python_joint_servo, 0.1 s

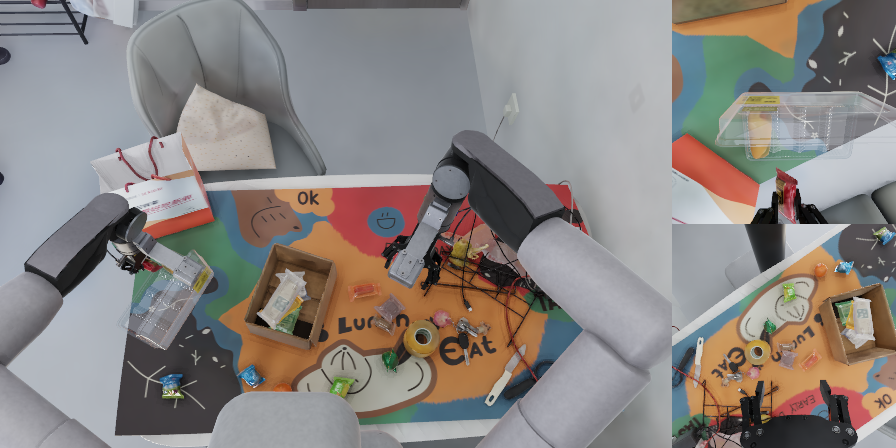R joints 136 33 -148 -87 55 -34 80, 372 -184 303, -28 20 -94, 56 83 0, 70. L joints -108 51 131 -82 -5 -1 -65, 474 365 137, 8 15 -99, -88 48 0, 18. Camera 47 -30 1237, 42 -2 -91, -4 -100 1
right.servo_j([2.378, 0.583, -2.591, -1.510, 0.953, -0.599, 1.390])
right.gripper.move(0.070)
left.servo_j([-1.878, 0.894, 2.293, -1.438, -0.092, -0.017, -1.137])
left.gripper.move(0.018)

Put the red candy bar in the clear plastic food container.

left.servo_j([-1.858, 0.890, 2.299, -1.449, -0.084, 0.002, -1.114])
left.gripper.move(0.011)
